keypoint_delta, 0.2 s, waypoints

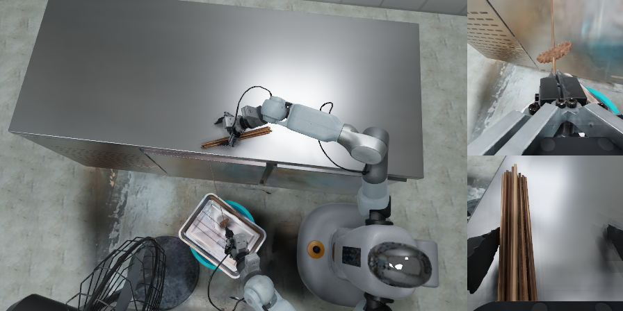R -78 1267 410, -76 64 -12, -15 0 99, 92. L -35 1281 25, -39 61 69, 92 32 24, 1. Camera 2072, 0 97 24, 100 0 0

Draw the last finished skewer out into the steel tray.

L532535506476501484486506481
